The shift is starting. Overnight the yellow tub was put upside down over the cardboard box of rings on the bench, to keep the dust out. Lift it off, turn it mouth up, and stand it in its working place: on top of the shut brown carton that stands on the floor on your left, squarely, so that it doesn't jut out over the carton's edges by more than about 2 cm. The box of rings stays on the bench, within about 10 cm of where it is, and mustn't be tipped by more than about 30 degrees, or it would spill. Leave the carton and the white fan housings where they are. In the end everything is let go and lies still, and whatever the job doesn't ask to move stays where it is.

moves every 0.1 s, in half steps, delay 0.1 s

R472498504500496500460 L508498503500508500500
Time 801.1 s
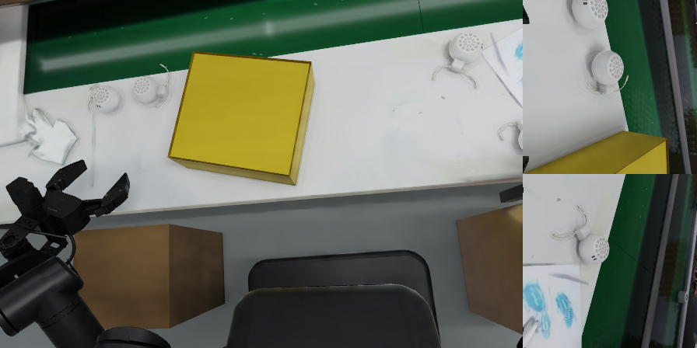C574 R600683311465557574590499543108e590667187 L377689297525559576595498470108e405672182

R443496510498494500460 L514496503502516500500
R423496508498492500460 L516496505502518498500
R421494506500490498460 L516498505500516498500
R425496504500490498460 L516498505500516500500
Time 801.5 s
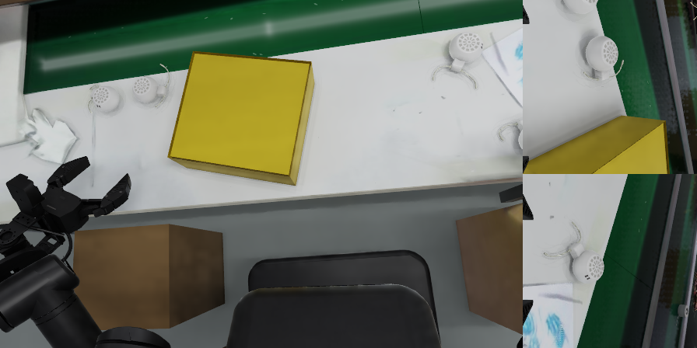C574 R590683312462558572588499547067e589667188 L380689298533558574592498460108e403671183

R426498502498492500460 L518498505502516500500
R424498500498492500460 L518498505502516498500
R422498498500490500464 L518498505500516498500
R448498498500494500476 L510500505500510500500
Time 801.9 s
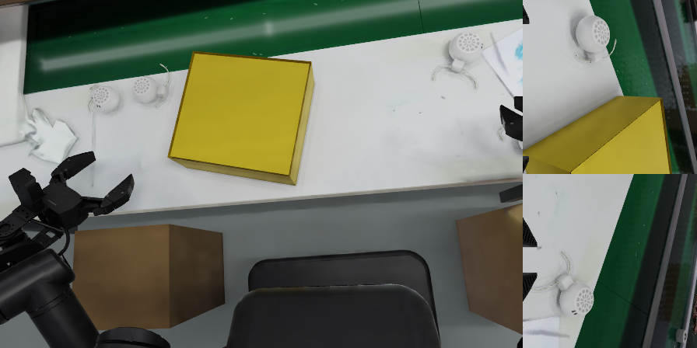C574 R573683312458559569585499553010e588668189 L384688299543558570586498449108e399669184

R448502496500494500490e506498500 L512502505500512500500
R438502497500494498500e506498502 L516502505500514498500
R423504490498490498500 L515502507502516498500
R446502494498494500500 L510502505502510500500
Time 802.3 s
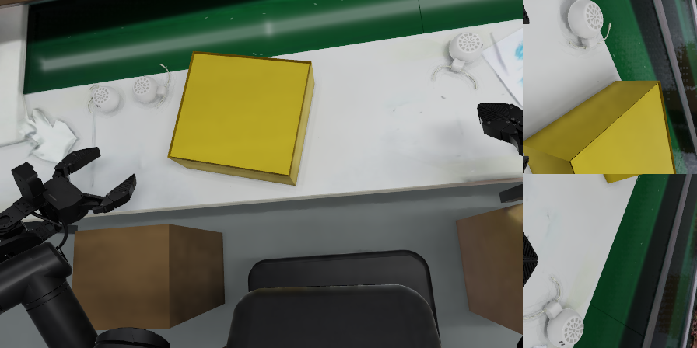C574 R561683311456560567583499556000e588668190 L387688300550557566580498441108e396668186

R448502494498494500500 L510504505500510500500
R438504493500494500500 L516504505500514500500
R421502490500490500500 L518506505502516498500
R446504492498494500500 L512504503500510498500
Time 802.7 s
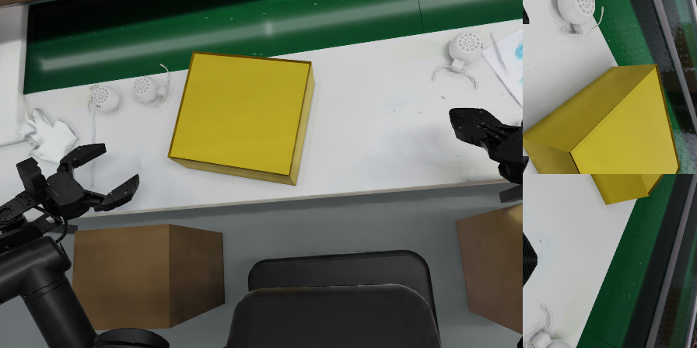C574 R550684310453561564581499559000e587669191 L390689301556556561575499434108e394667189

R446502492500494500500 L510508503500510498500
R439506489500494498500 L514508505502514500500
R423508484498490500500 L518512505500516500500
R447504490498492500500 L512508505500510500500
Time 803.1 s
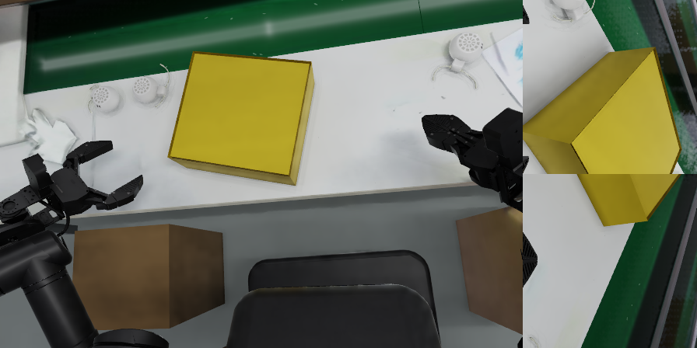C574 R540685308452562562579499562000e586670193 L392690301560556557570499428108e393667191

R448506492500494500500 L510510505500510498500
R439510489500494500500 L514514505502514498500
R421512482498490500500 L516518505502516498500
R447506488500494500500e501502514 L512514503500510500500e483488509
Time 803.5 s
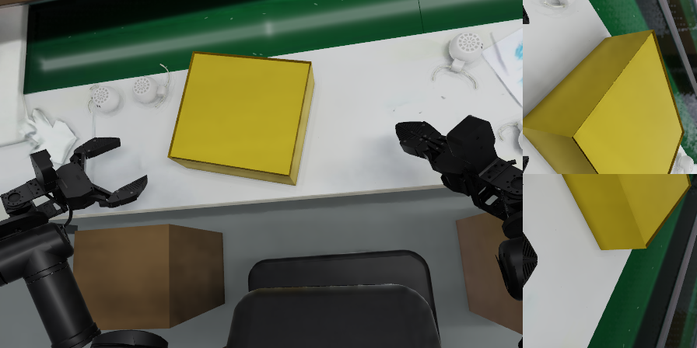C574 R529688306449562560576499565000e585672196 L395692302566555552563499422108e391666194

R449508488500494500500 L510516505500510500500e481486511
R443514486498494498500 L514526503500516500500
R425518480498490500500 L518532503500518498500
R447510486500492502500 L510518505500510498500
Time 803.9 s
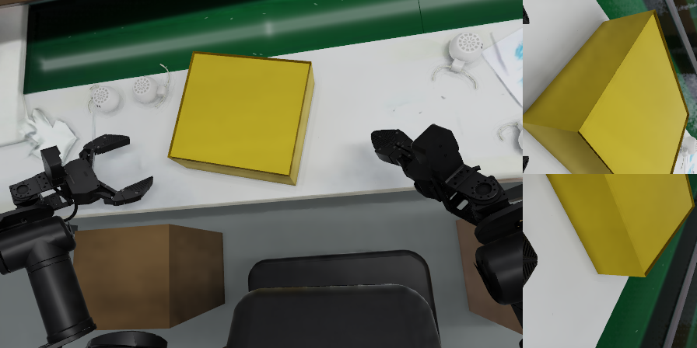C574 R517690303447563557573499568000e584673199 L398696302570554546555500416108e388664197

R451514486498494500500 L510522505500510498500
R451518486498494498500 L512528503500514500500e486488523
R445516484498492500500 L512532503500512500500e484486523
R457514489 L506526502500510500500
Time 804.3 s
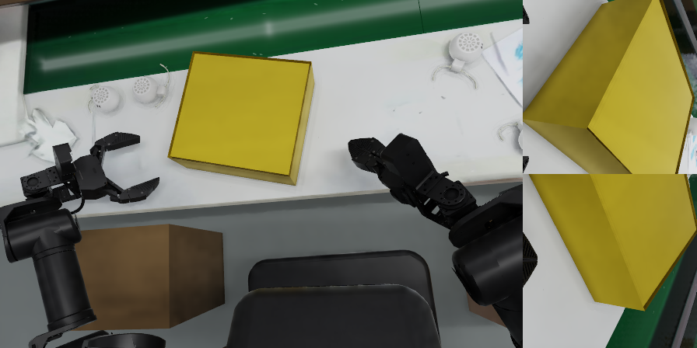C574 R507693300445564554570500572000e582674201 L400701303575554540547500412108e387664202

R474508494 L504516502
R478508494500496502500 L504512502500504500500
R480508496e506498506 L504514502500506500500
R481510492500496500500 L504516502e489490513
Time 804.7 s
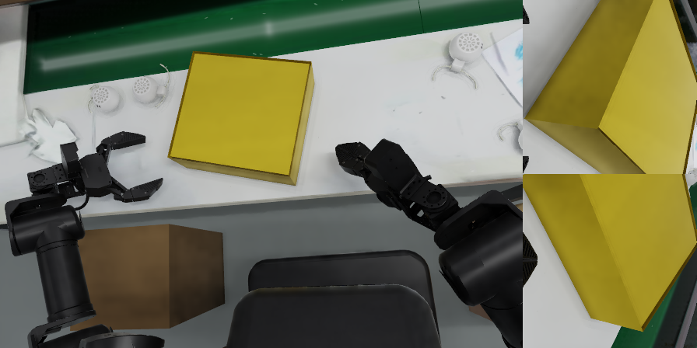C574 R502695299444564553568500573000e580675202 L401705303576553536543500410108e386663205

R484508495 L502514502500504500500e487486511
R488506497 L502514498
R490506497 L504512500500504500500
R490504497500498500500 L502508502
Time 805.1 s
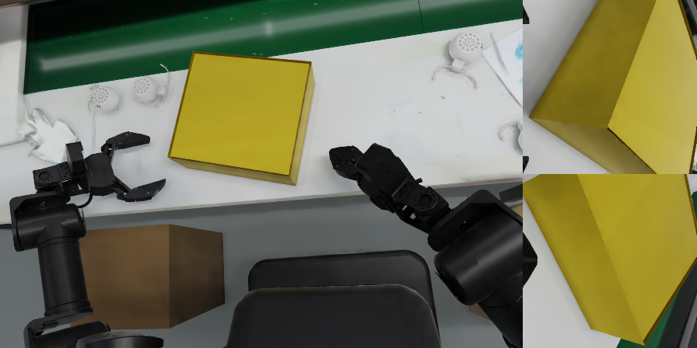C574 R499696298443564552567500574000e581675203 L402707304578553534540500408108e385662207

R488504497 L502508502500502500500
R490504499 L502508500500504498500e491490507
R492504499 L502506500e489488507
R496502500 L498506500
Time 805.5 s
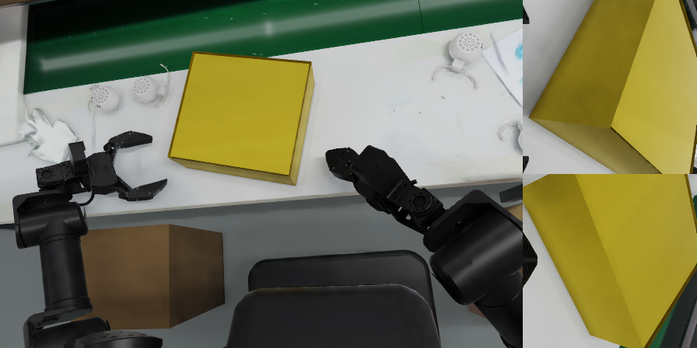C574 R497697297442564551566500575000e581675203 L403709304579553532538500407108e384661209

hold
hold
hold
R486516503 L522504500
R474534504 L546508500
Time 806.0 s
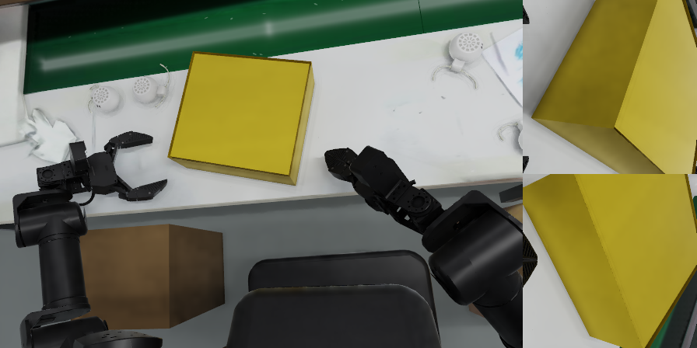C574 R496698298443563552567499574000e580675203 L404709304578553533538500408108e384661208

R462544501 L565512493
R458544503 L571514489
R456534503498498500500 L565512489
R456526505 L559510489
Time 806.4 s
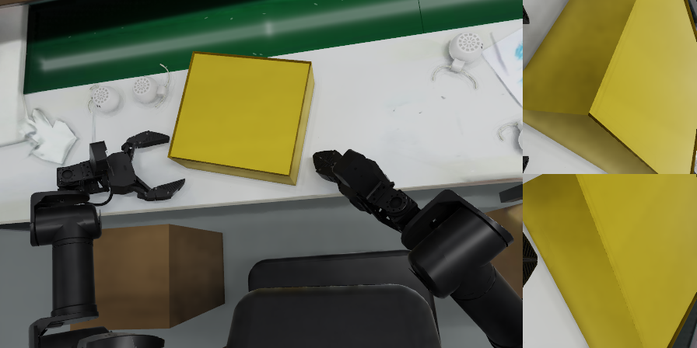C574 R489706298443564551567500575000e577676203 L414711304578553533538500408108e386663205

R465510507 L543506489
R472502504 L533504491
R478498504 L525502494
R478500504e492504521 L523502494
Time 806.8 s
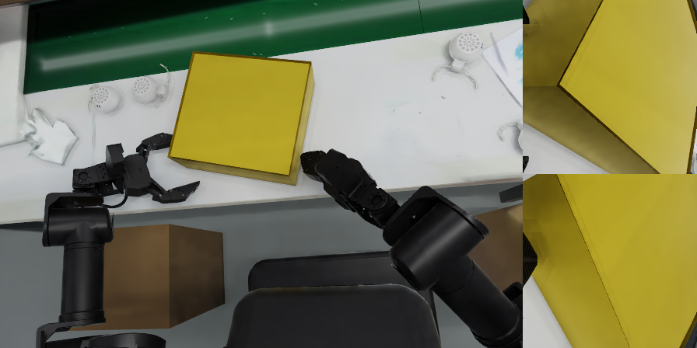C574 R483708299443564551566500575000e573678206 L422712303578553533538500408108e387664201

R482496505e498502520 L521498494
R480490498 L523494492
R482470499502496506500 L524474496503502492500
R482452503503496508500 L526454502505504484500
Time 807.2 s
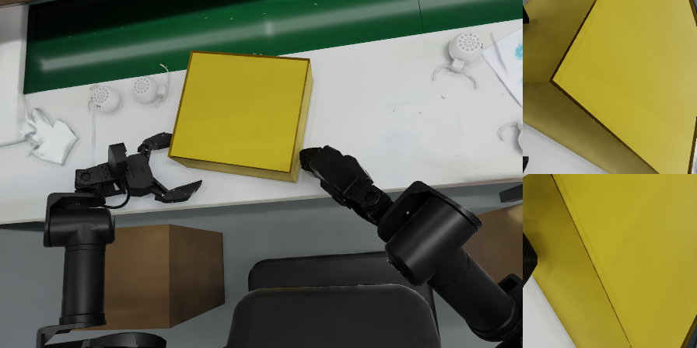C574 R483708301445565552568498573000e572678209 L423710303578553535541500409108e387664201

R481432513507494513500 L527438512508504479500
R481422519509494515500 L527434520510504477500
R482420523509494515500 L528432524512506475500
R484422527507496515500 L528432528512506475500
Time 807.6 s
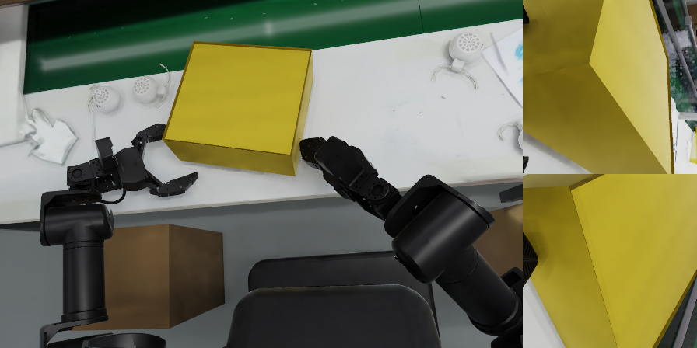C574 R484699305443561555568498574000e572678212 L424700307583541537541500409108e389665203

R484424531507496515500 L529434534514506475500
R485426535509494515500e503496544 L529440536514506475500
R487432539509494513500e508494547 L531444541516506475500
R492434546509496513500 L533446543518508475500
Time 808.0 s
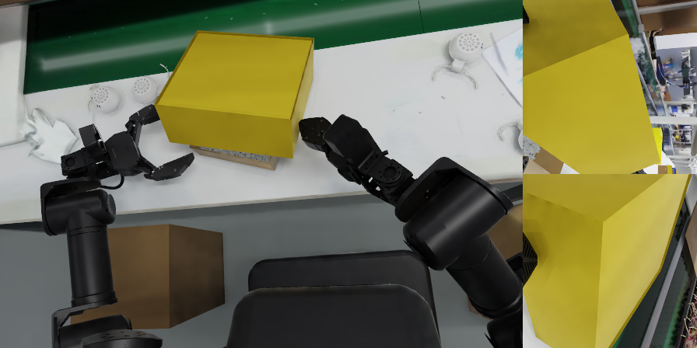C574 R485686314439554558568499574000e571678219 L427686317589521541541502409108e393668212

R492442548507496513500 L536454547522504478500
R490448545507494513500 L536460553524498480500
R489456541507494511500 L538470553525488482500
R489464533505494510500 L538476551525480486500
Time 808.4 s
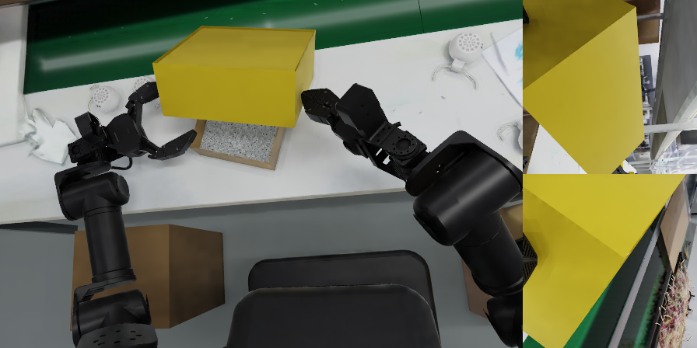C574 R487678324437548560568498573000e572677225 L430679327589504546545510411108e399671220

R486472523503494508500e512490527 L537486543521476490500
R485478517503494508500e514490525 L535490537517474493500
R487480513504494506500 L534492529514472495500
R487484507502494506500 L532494525512470495500
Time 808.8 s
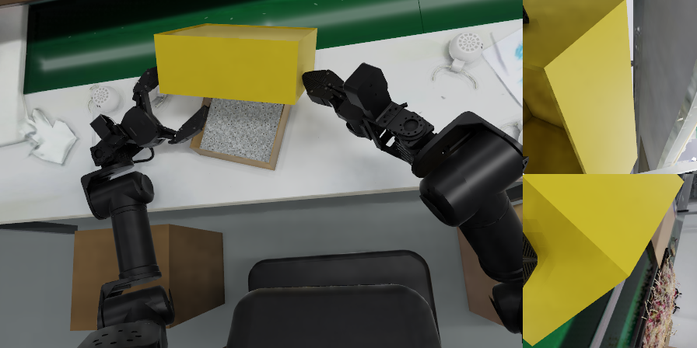C574 R488674332435544562568498573000e574675230 L433675339574490566567519428108e410677220

R486486503500494504500 L531496520510470495500
R484488499500494504500 L529496516507470492500
R484490495502494504500 L528498504502484496500
R483490493502496504500 L526498502500484494500e504504468
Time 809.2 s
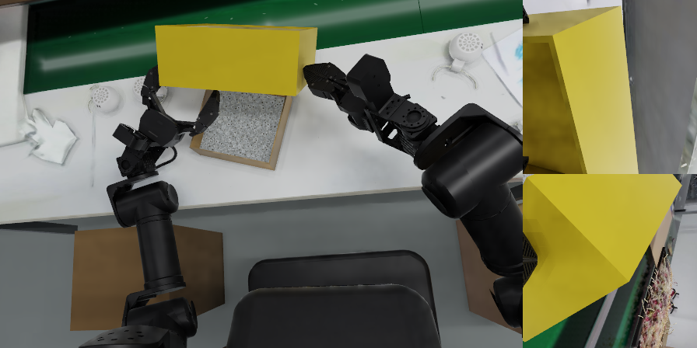C574 R488673333434544562568499573000e574675232 L434674343558483580581519445108e418680215

R481492488500494504500 L525498508501478492500e503504464
R485494491e510496507 L530502500500488494500
R487494491e512494507 L530500498499490492500
R487494491 L528498502497488490500e506502474
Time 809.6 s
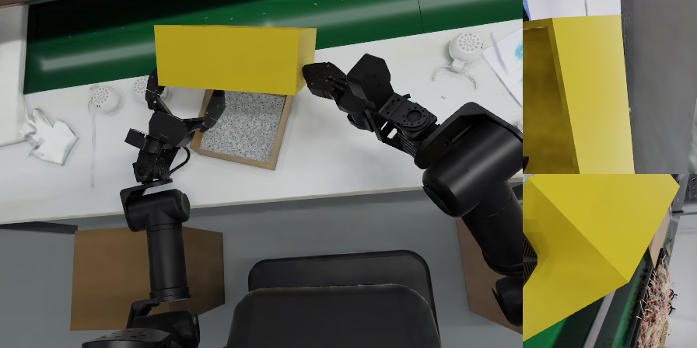C574 R488673333434543561567499574000e575674232 L434672346544480588590515458108e419681210

R487494491 L528498502495486488500e498500476
R485494491 L530502498496496496500
R485494491 L528500496496496494500
R485494491 L528498500497492488500
